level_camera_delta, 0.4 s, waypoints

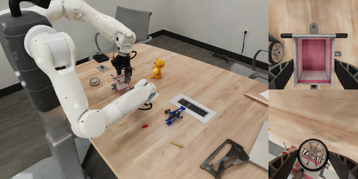R -16 700 929, -26 63 73, -70 40 -59, 63. L -67 665 1032, -10 99 -13, -58 5 82, 70. Camera 752, 0 58 81, 100 0 0

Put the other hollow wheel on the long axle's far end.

R490506519502503506459 L498503502501499501459
